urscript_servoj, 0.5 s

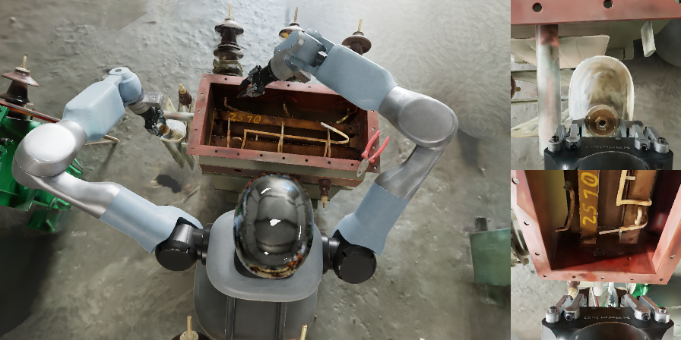R joints -113 -69 87 82 -89 25 47, 508 112 807, 1 64 -77, -100 1 0, 32. L joints 96 37 -41 -90 -41 -1 59, 434 408 614, -2 -13 -99, -100 8 1, 48. Camera -42 33 1701, 30 1 -95, 7 -100 2
servoj([-1.9688, -1.2028, 1.5191, 1.4370, -1.5581, 0.4343, 0.8168]) # right
rq_move(176) # right
servoj([1.6671, 0.6507, -0.7082, -1.5753, -0.7191, -0.0155, 1.0329]) # left
rq_move(136) # left

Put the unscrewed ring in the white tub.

servoj([-1.9723, -1.1827, 1.5182, 1.4931, -1.4987, 0.4720, 0.7163]) # right
rq_move(177) # right
servoj([1.6644, 0.6392, -0.7076, -1.5746, -0.7163, -0.0233, 1.0275]) # left
rq_move(98) # left
